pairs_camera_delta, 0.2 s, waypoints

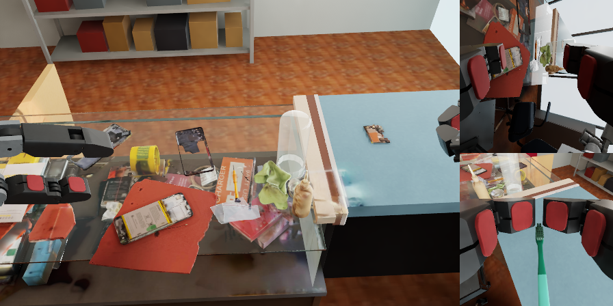R 421 -42 805, -75 8 65, 46 -64 62, 2. L -253 27 715, 77 5 64, 52 -63 -58, 106. Camera 676, -3 -71 -71

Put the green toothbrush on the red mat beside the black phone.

R: position x=-8 y=-4 z=-9 rotation rx=+0.0 ry=-0.3 rz=-0.3 grip=-2 | L: position x=+0 y=+0 z=+0
